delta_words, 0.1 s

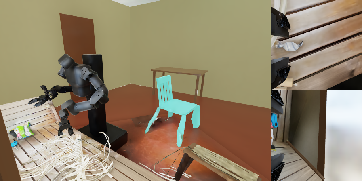R -1010 524 1259, -47 23 -85, -88 -1 48, 82. L -615 745 1090, -15 97 22, 84 0 55, 45. Camera 790, 0 28 96, 100 0 0

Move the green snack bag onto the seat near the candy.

L up 22 near 5 tipaway 0 open 1
